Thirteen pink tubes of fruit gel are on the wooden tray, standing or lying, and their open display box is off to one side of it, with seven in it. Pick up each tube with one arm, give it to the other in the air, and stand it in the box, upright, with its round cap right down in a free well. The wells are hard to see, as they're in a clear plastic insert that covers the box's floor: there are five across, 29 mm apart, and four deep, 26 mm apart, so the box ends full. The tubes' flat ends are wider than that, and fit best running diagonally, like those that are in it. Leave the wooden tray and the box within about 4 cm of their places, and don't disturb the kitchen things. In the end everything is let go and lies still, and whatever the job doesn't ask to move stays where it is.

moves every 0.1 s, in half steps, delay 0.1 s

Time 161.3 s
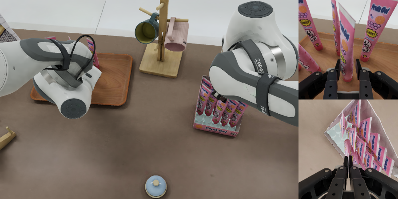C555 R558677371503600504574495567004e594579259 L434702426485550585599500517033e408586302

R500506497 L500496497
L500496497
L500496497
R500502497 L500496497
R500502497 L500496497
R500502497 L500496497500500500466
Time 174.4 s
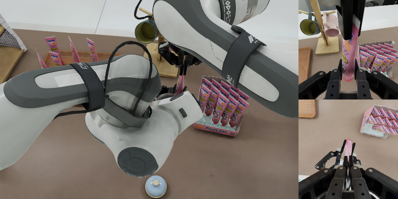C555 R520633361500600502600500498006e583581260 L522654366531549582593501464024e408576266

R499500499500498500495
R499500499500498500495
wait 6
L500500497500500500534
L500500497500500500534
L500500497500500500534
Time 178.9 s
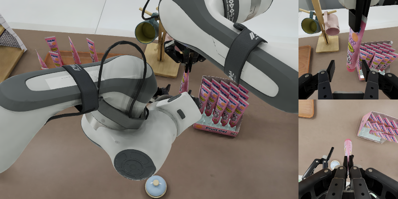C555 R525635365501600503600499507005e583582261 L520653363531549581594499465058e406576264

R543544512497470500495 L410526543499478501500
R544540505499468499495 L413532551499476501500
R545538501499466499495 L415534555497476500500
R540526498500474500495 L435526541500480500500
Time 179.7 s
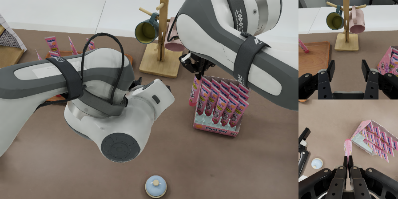C555 R534647369501600501593499537005e586581261 L499660377515551584598501482058e405575264

R548526498500474497495 L447536552500482500500
R550526499501472499495 L446536554501482499500
R555530502503468497495 L441536562503480497500
R550524499503474497495 L454530553503484497500
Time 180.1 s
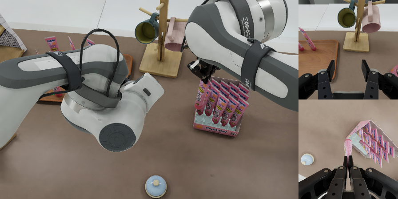C555 R539652370501600500587499550005e589580260 L491665384508553585600501490058e406576268

R545528498501476496495 L455530556501482499500
R541530497500478497495 L453530560503482500500
R544538499501476496495 L448532569504480498500
R538530500503482497495 L460526559504484498500
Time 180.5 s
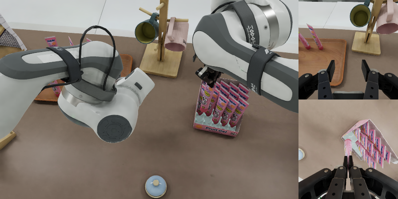C555 R544657370502600500580499560005e590579260 L482670392501553585600501498058e407576272

R533534500503488497495 L459530560504482498500
R526534502501492499495 L455530564504482498500
R523540502501494499495 L450532570504480498500
R520532502 L459528560504484498500
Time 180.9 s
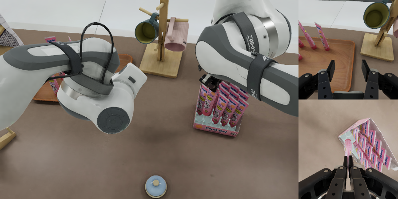C555 R547663371502600501576498565005e591579260 L474674400494553585600501507058e408577277

R517528505 L458530562504484498500
R516524506 L455530564504482498500
R513526509 L447532571506480500500
R513520509 L459526560506484500500
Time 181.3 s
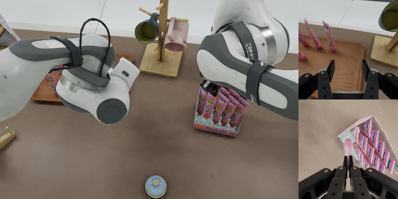C555 R548668370502600501575498566005e591579260 L466679407487553584599501515058e409579283

R512520511 L459530563506484500500
R512518514 L456532566506482500500
R511520515 L448534572507480498500
R508516515 L461528561507484498500
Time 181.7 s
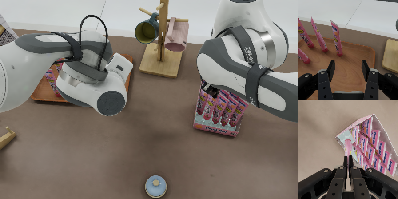C555 R549671370502600501575498567005e591579260 L458683415480553583597501523058e411581289

R508516515 L463530558506486500500
R506514514 L467528554506486500500
R506512514 L469526553506488500500
R506512514 L473522548507488498500
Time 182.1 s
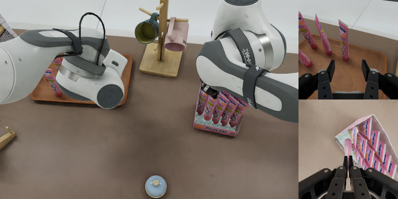C555 R549672371503600501574497567005e590580261 L451688422474552581596501529058e412584295

R506510511 L482516538506492500500
R505508510 L489516533506494500500
R505508510 L494516527507496501500
R503508511 L496516526507496501500
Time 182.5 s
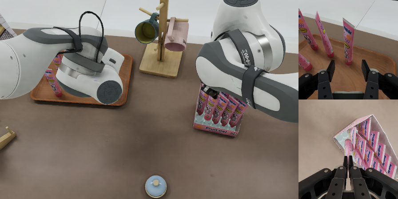C555 R550673372503600501574497567005e589580261 L448691426472553580595501533058e412586299

R503508511 L497516524507496501500
R502508510 L498514523506496500500
R499506507 L498514523506496500500
R497504506 L497514521506498500500
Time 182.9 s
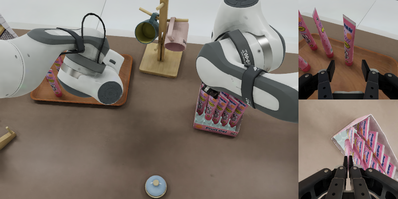C555 R550674372503600501574497567005e589580262 L447694428471552580594501533058e413588302

R497502506 L498512520506498500500
R500500506 L499508516506498500500
R499498504 L501504514506498500500
R499496504 L502500513506498500500
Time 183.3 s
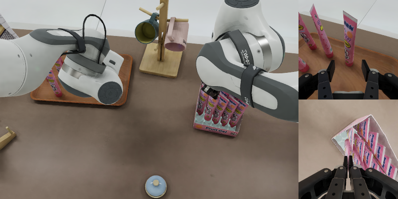C555 R550675373503600501575497566005e589580262 L447696429471552580594501534058e413589303

R497496503 L502498513506498500500
R497496503 L502498513506498500500
L502500510
L502502507
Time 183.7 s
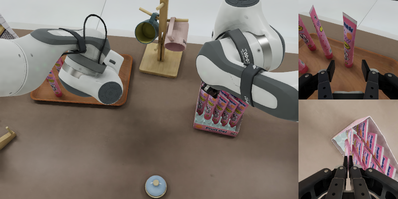C555 R550674373502600502575497566005e589581262 L447695430471551581594500534058e413589304

L503502503
hold
R501500496 L504498498
R501500496 L501496499
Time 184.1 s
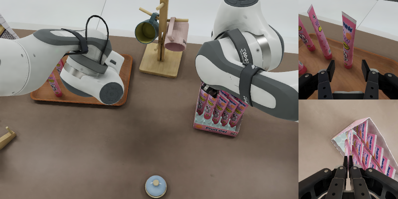C555 R550674374503600502575497566005e588581262 L447696431470550581594500535058e414590305

R501498496 L499496499
L497498497
L497498497
hold
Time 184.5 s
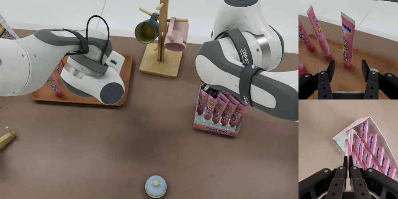C555 R550674373503600501575497566005e588581262 L447696431470550581594500535058e414590305

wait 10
R500502500 L495506512
R500504500 L490514526
R500506500 L485520538
R500508500 L485528549
R500508500 L492530544
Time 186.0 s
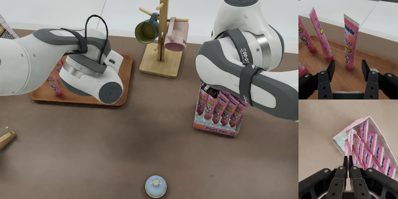C555 R550674373503600501575497566005e588581262 L445695433469549581594501535058e414590305

R500510500 L497534545
R500512500 L499534545
R500512500 L502530540
R500514500 L503526538
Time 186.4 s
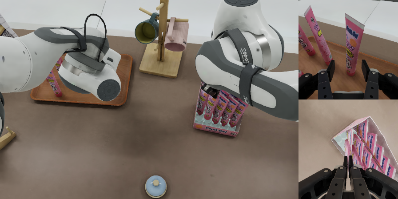C555 R550674373503600501575497566005e588581262 L443698436469549581594501535058e414592308

R500516500 L502526537
R500518500 L503522532
R500522500 L501522528
R500524500 L504520522
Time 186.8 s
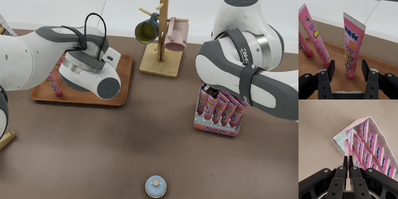C555 R550675373503600501575497566005e588581262 L442699439469549581594501535058e414593310

R500526500 L505518521
R501528501 L506516517
R500528503 L506514517
R499528504 L506514514
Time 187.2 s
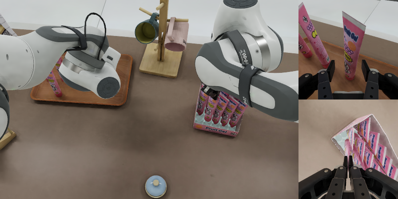C555 R550676372503600500575498566005e588581263 L442699440469549581594501535058e414594310

R499526504 L505512510
R497522506 L505510510499502499476
R499520504 L505510510499502499476
R499518504 L505510510499502499478
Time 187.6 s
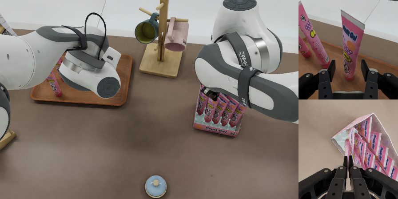C555 R550677372503600500575498566005e588581263 L443700440469550581594501535047e415594311

R499518504 L502510510499500499495
R499518504 L502510510
R499516504 L502508507
R499510504 L503506506
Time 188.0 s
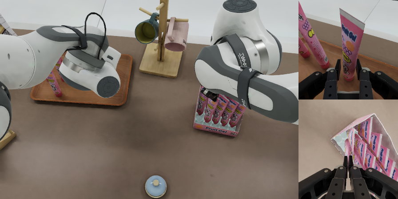C555 R550678373503600501575497566005e588581263 L443700441470550581594500535034e415595312

R500504503
hold
L503498497
L501496496
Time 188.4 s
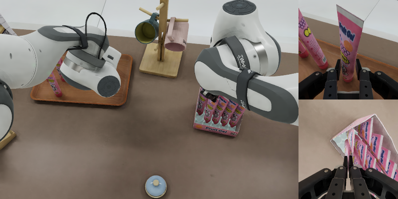C555 R550679373503600501575497566005e588581263 L443701442470550581594500535034e415596313

L498498496500500500466
L497498497500500500466
L497498497501500501468
L498498496501500501475
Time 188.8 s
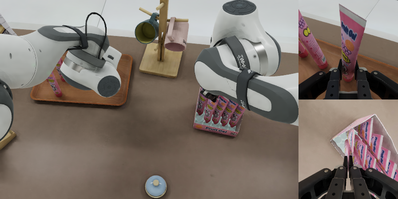C555 R550679373503600501575497566005e588581263 L443701441470550581594500535024e415596313

L498498496501500501475
L498498496501500501475
L498498496
L498498496
L498498496
L496498496
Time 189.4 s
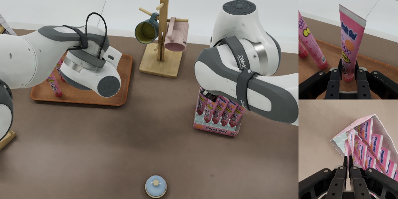C555 R550679373503600501575497566005e588581263 L444701442470550581594500534024e415596313

L497496494
L498496493
L500496494
L500496494
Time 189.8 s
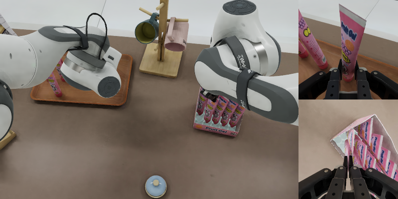C555 R550679373503600501575497566005e588581263 L443701441470550581594500534024e415596313

L500496494
L500496494
L500496494
L500496494
L500496494
L500496494
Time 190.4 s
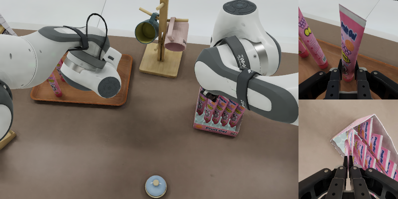C555 R550679373502600501575497566005e588581263 L443701441470550581594500535024e415595312

L500496497
L500496500
hold
hold
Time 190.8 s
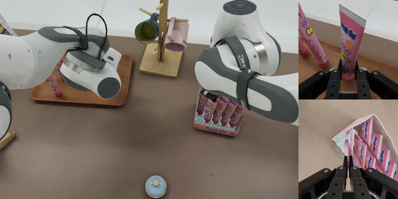C555 R550679373503600501575497566005e588581263 L443701440470550581594500535024e415595312

hold
hold
R499500499500500500514 L499492501
R499500499500500500506 L499484501
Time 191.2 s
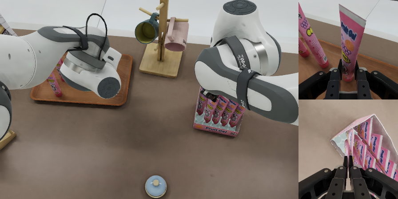C555 R550679373503600501575497566005e588581263 L443701440470550581594500535024e415595312

R499500499500500500506 L503458494499504499490
L508436485497506500490
R497494500 L522428466494512500490
R497488500 L537428447493516502490
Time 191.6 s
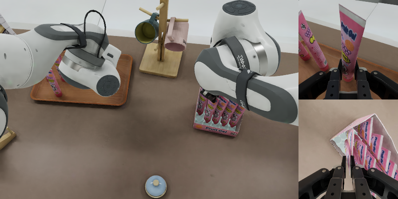C555 R550680373503600501575497566011e587581263 L444695441471548583594499533024e414593309

R497486500 L542440438492516500490
R499478501 L553456429492516500490
R499468499 L559468426490516502490
R499462499 L563476425492516503490
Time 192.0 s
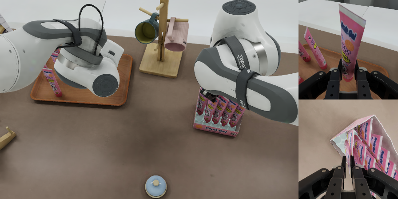C555 R550679373503600501575497566011e587581263 L451685433478549585597498526024e412587301

R500466494 L547486442492514503490
R501454490499504499500 L548484444493514502490
R501442487497508500500 L550482442492514503490
R499428486497512500500 L559478438492516503490
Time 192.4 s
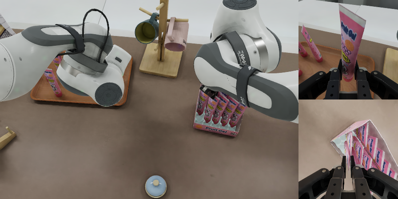C555 R550676374502600502575497566011e587581263 L460682424484549586598498519024e412584295

R499436486497512500500 L548480447493512502490
R495424482499518499519 L550478445493514502490
R489416479499524499519 L552478442493514502490
R485404478499528499518 L561476436493516502490
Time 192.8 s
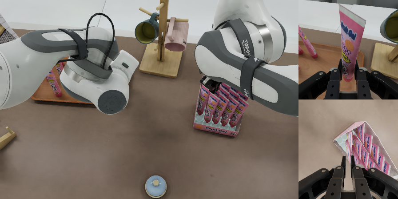C555 R548668374502600501577498563018e588581262 L468679417490550586599499513024e412582290

R491416481500524500506 L548480447494512503490
R488412481501524499500 L550476445494514503490
R489410479500526497500 L552476442494514503490
R483400477500528497500 L561474436494516503490
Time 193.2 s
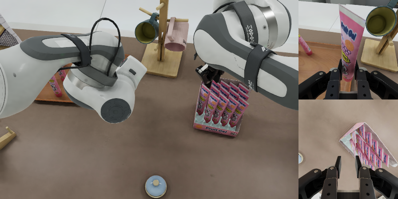C555 R544657373500600501583499556030e589580261 L476676409495550587600499506024e411580285

R489418479500524497500 L549478449494514503490
R488414481500524497500 L551476447494514503490
R488412481500526497500 L554476444494514503490
R483402480500530497500 L562472438494516503490
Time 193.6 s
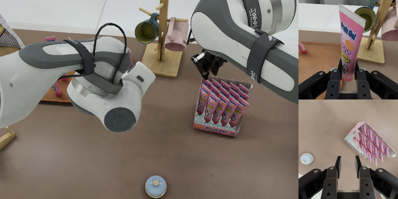C555 R541646371500600501588500548030e589580261 L484673401501550587600499500024e411579280

R488418484500524497500 L550478448496514502490
R481422483499526499500 L551476447496514502490
R475426483499528499500 L554474444496514502490
R467424483497530497500 L562472438494516503490
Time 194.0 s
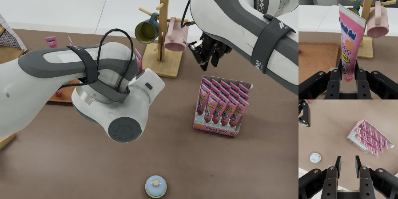C555 R538634369500600501592500539030e588580261 L493669393507550587600499493024e410578277

R471440487497526497500 L551476449494514503490
R457456485498526496500 L553474448496514502490
R445470483500528497500 L555474445496516502490
R432476476499530499500 L562472438496518502490
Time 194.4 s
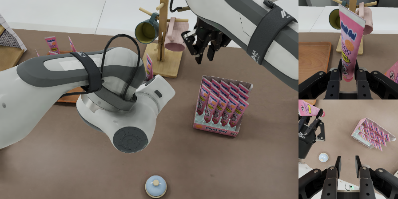C555 R532626366499600501595501530030e585581262 L501666385512550586599499487024e410577273

R447480479499524499500 L551476449497514503490
R459484482497522497500 L553474448497514503490
R471486484497520497500 L554474446497514503490
R475488486499520499500 L557474443497514503490
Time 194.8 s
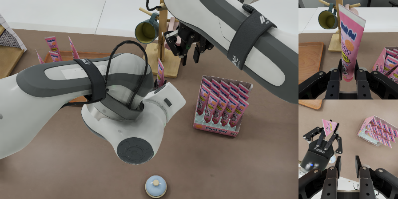C555 R523625364499600501597501523030e581583263 L509663377518549585598498480024e410577271

R480488487499518499500 L551474449497514503490
R487490488499514499500 L545472460497514503490
R495488490499512499500 L537470468497512503490
R501490493499510499500 L533472476497512503490
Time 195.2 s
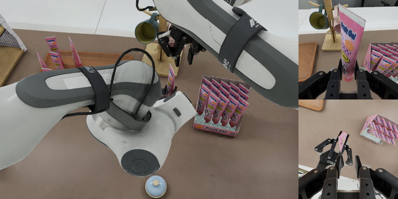C555 R520625363499600501598500519030e579583263 L516660370523549584597499474024e409576268

R503490494499510499500 L530474479497510503490
R505490494499510499500 L529476483497510503490
R505490494499510499500 L528478484496510502490
R504490496499508499500 L525480487496508502490
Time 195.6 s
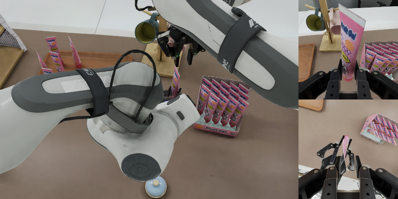C555 R520625362500600501598500517030e579583263 L519658367526548584596500471024e409576267

R504492498 L521478492497510500490
R504496501 L521474495497510500490
R504500504 L520472496499510501490
R503502503 L516474501499508501490
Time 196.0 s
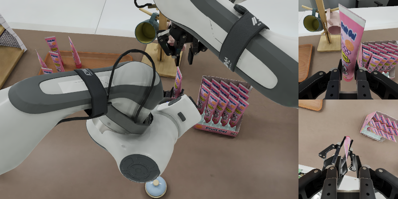C555 R520623361500600500599500515030e579584263 L520657365528548583595499468024e408576266

L514478502499508501490
L511484502496506502490
L510486504496506502490
L510488504496506502490
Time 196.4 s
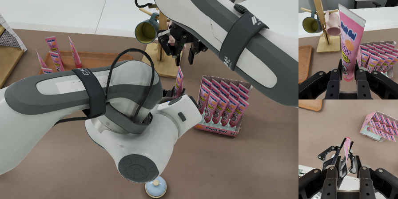C555 R520624362500600500599500514030e579584263 L521655364529548583594499467024e408576266

L509488505
L507488507
L506490508
L504496504
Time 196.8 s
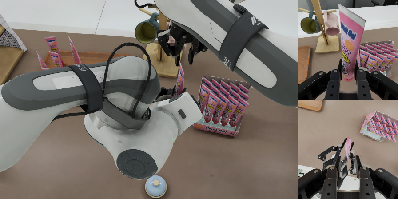C555 R520624362500600500599500514030e579584263 L521654365531549581594499465024e407576265

L504500501
L503504500
L503504500
L503504500
L503504500
L503504500
L503504500
L503504500
L503504500
L503504500
L503504500
L503504500
L503504500
hold
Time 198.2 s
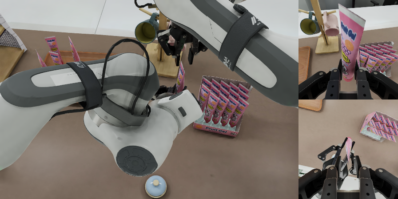C555 R520624362500600500599500514030e579584263 L522653365531549581593499465024e407576266

hold
hold
hold
hold
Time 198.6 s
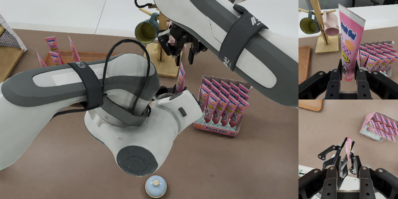C555 R520624362500600500599500514030e579584263 L522654365531550581593499464024e408576266

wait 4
R499508501500496500500
R499514501500494500500
R499524501500492500500
R497532503500490500500
R497530503500492500500
R497530503500494500500
